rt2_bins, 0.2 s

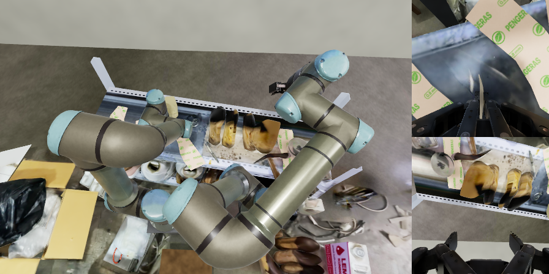R 377 -274 948, 47 0 -88, 0 100 0, 88. L 422 239 553, -1 0 -100, 46 89 0, 8. Camera -174 44 1605, 48 -2 -88, -1 -100 2

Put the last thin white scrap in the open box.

0 128 128 128 128 128 128 0 128 128 128 128 128 128 255
